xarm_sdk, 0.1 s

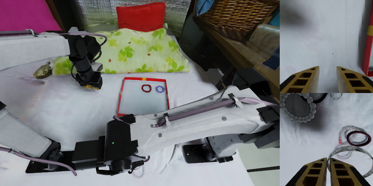R -24 33 75, 0 2 -100, 20 -98 -2, 2. L 294 190 117, 12 -1 -99, -16 -99 -1, 25. Camera -86 4 542, 62 -6 -78, -6 -100 4
right.set_servo_cartesian([-24.0, 33.4, 75.1, -179.0, 0.0, 11.5])
right.set_gripper_position(22)
left.set_servo_cartesian([294.3, 190.2, 116.6, -179.7, -7.0, -9.5])
left.set_gripper_position(227)

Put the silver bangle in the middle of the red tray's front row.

right.set_servo_cartesian([53.7, 15.6, 73.9, -181.8, 0.7, 12.9])
right.set_gripper_position(0)
left.set_servo_cartesian([294.3, 190.2, 116.6, -179.6, -7.1, -9.5])
left.set_gripper_position(235)
